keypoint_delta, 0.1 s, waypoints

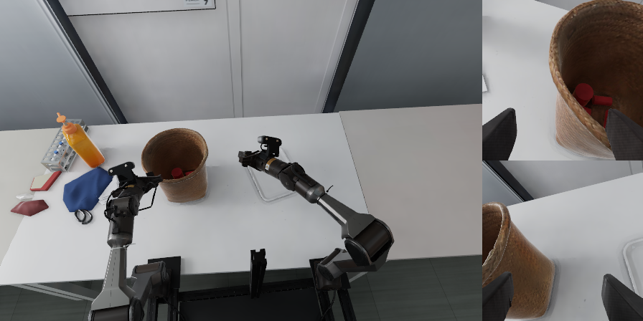R 13 778 548, -53 50 69, 82 51 26, 71. L -360 785 464, -14 62 77, 95 -14 28, 70. Camera 1057, -2 83 56, 100 3 0

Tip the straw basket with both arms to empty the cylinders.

R451489524503526483499513484 L495493518495511492506511490
